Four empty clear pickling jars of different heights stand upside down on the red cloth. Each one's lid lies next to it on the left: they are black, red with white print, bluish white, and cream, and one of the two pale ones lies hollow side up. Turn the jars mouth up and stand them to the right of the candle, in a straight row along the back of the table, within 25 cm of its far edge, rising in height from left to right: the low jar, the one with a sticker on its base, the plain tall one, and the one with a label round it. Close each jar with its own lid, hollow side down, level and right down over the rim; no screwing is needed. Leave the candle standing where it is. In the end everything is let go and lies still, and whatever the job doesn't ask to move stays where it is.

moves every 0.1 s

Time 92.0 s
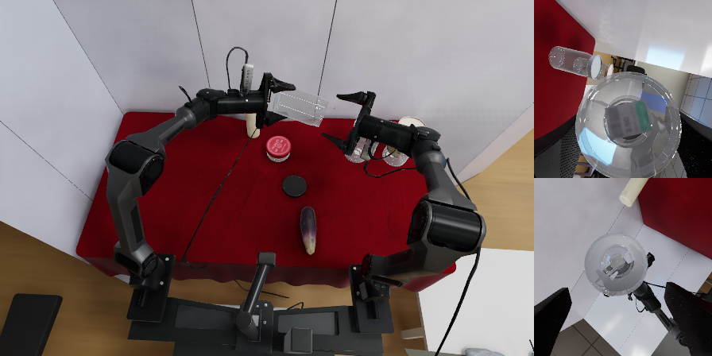C559 R538655394420523555465558426099 L513660410594522525515405527082

R500505503 L503493492500503497490
R500505503 L503493492500503498490
R500504502 L503494494500503498490
R500503501 L502496496
L502498498
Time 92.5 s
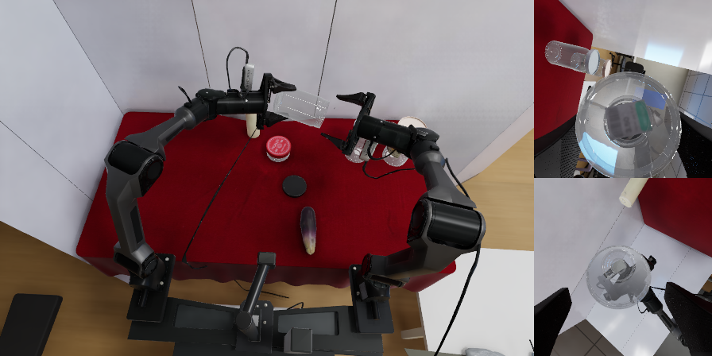C559 R538656394420523556464556426099 L513659408595521523514405527082

L501498500
hold
hold
R494502503
R489505505499501500500
R482505509
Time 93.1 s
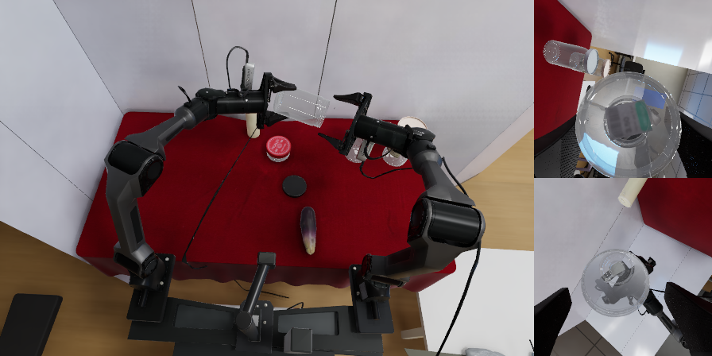C559 R536657395420523556464556425099 L513658408595520522514405526082

R478503512
R478502513
R480500513
R485496512
R487495509 L502501498
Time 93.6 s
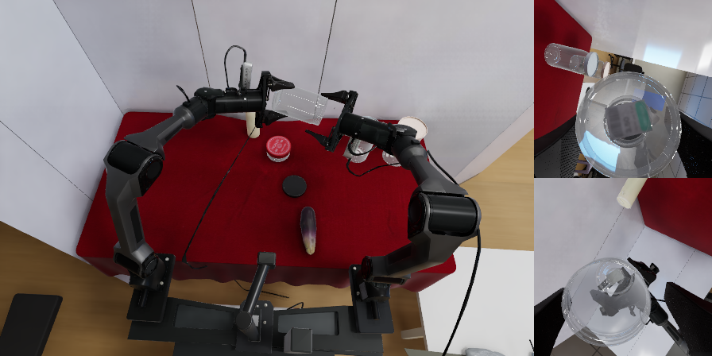C559 R529660400421524557462554425099 L512658410595520524513405527082

R490495505 L504501495
R492495502 L506500493
R493494500502497500500 L506500492500503500490
R494494499502497500500 L506500492500503500490
R494494499502497500500 L506500492500503500490
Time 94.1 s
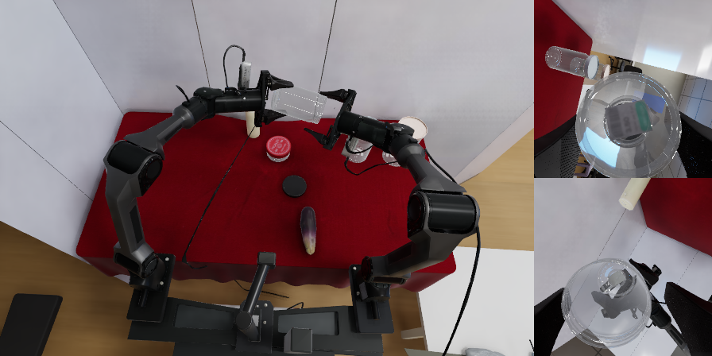C559 R528660401422524558461554425099 L511658411594520526513405527082

R494494499502497500500 L506500492501503500490
R494495498502497500500 L506500493501503500490
R494495498502497500500 L506500492501503500490
R494495497502497500500 L506501492501503500490
R494496497502497500500 L505501492501503500490
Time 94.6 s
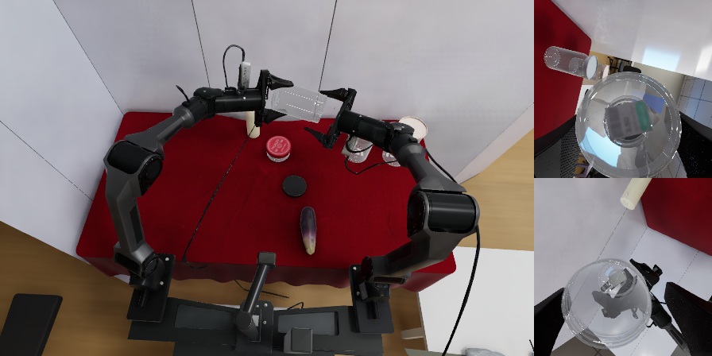C559 R528660402422524558461555426099 L511658411594520526512405528082

R494496497501497500500 L505501492501503501490
R494496497501497500500 L505501492501503501490
R494496497 L505501492501503501490
R501496494 L505501492501503501490
R507495492 L505501492501503501490
R512495489 L505501492500503501490
R515495487 L504501493500503501490
R515494488 L502501496
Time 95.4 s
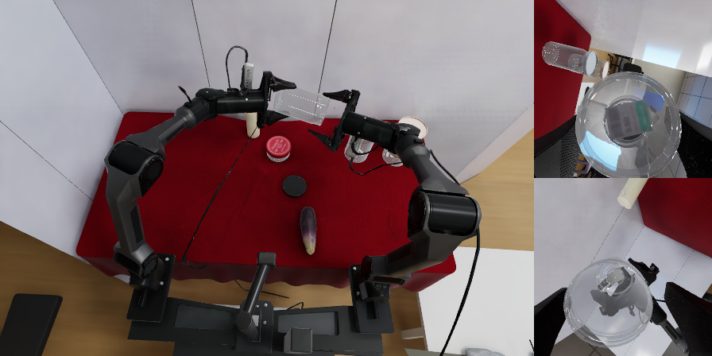C559 R531659399420524555464555425099 L514658407596520522514405527082

R514494491 L499502499
R511497493 L491501511500496500490
R509499496 L486501519500493500490
R508499498 L488501518500493500490
R506500498 L490501515500494500490
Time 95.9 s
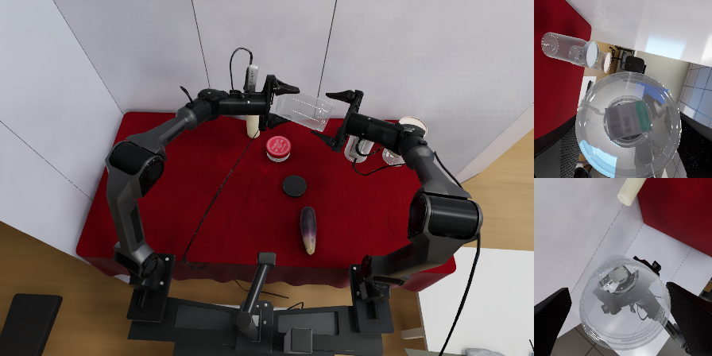C559 R532658398420523555465556425099 L515658406596520519515405526082

R506500497 L494501510500496500490
R504500497 L497500505
R502500498
hold
hold
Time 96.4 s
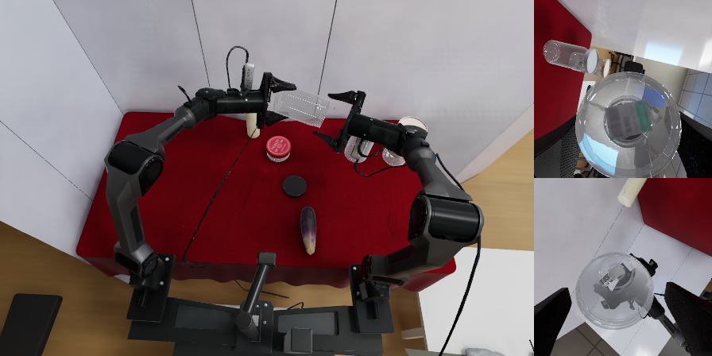C559 R533658397420523556464556425099 L513658408595520522514404526082

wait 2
R496499502
R492498504
R489499506
R487499509
R487499512
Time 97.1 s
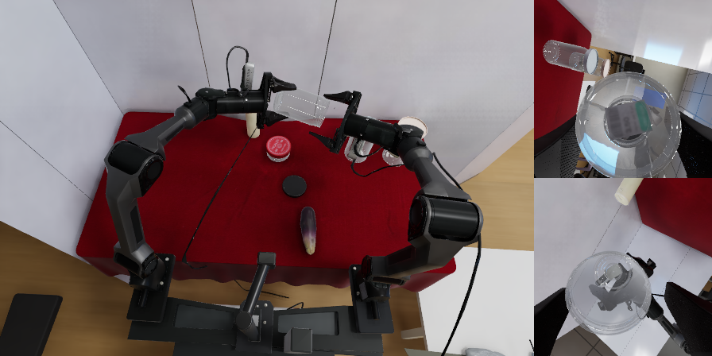C559 R530658397420524554465555424099 L513658408595520522514404526082

R488499513
R490499512
R492499511
R495498510
R497498508
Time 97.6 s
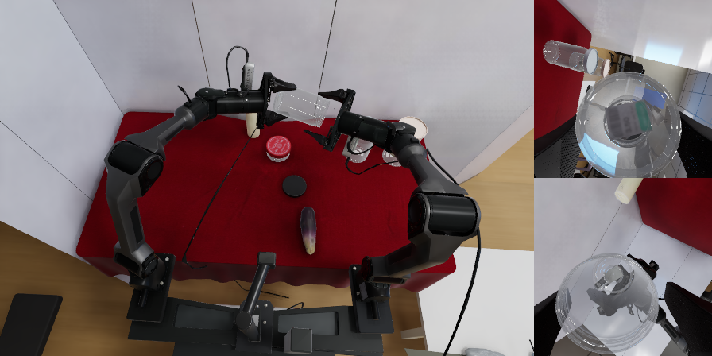C559 R527658399420524555465555424099 L513658408595520522514404526082

R498498507
R499498507
R499498507
R499498507
R499499505
